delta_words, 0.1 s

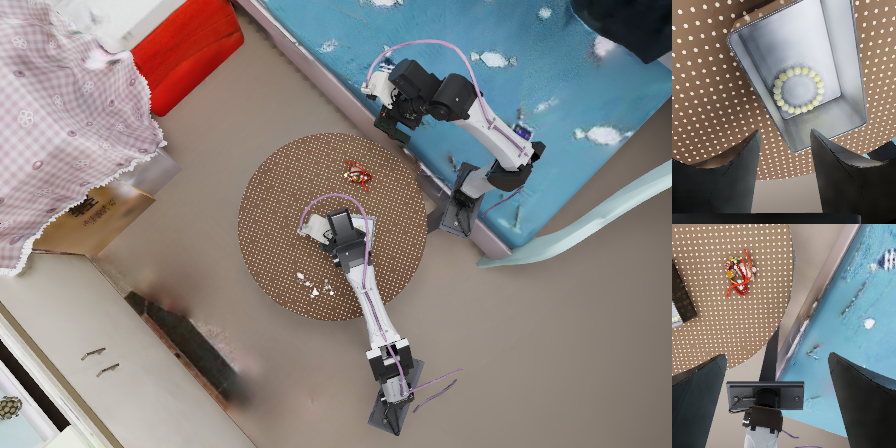R 146 1098 396, -45 88 16, 36 1 93, 87. L 34 1294 109, -14 96 26, 44 -17 88, 43. Camera 1405, -1 99 12, 100 1 0

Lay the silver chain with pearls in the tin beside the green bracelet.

R right 0 L left 29 up 1 near 62 cw 30 tipleft 6 open 1
